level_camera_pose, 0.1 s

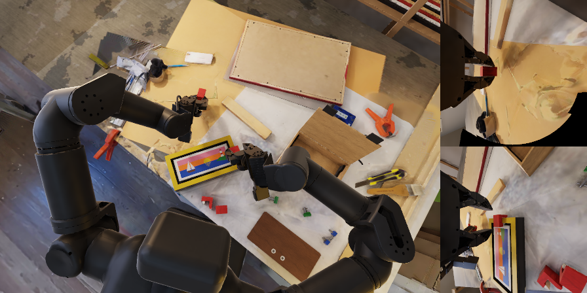R 66 851 244, -19 85 49, -95 -3 -32, 56. L -75 901 481, 16 75 65, -97 0 25, 29. Camera 957, 1 96 29, 100 -1 0
R516713311481585549405497468056 L481725370516575565403500525029

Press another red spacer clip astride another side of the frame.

R516713311481585549405497467057 L481715364516582555402505521000
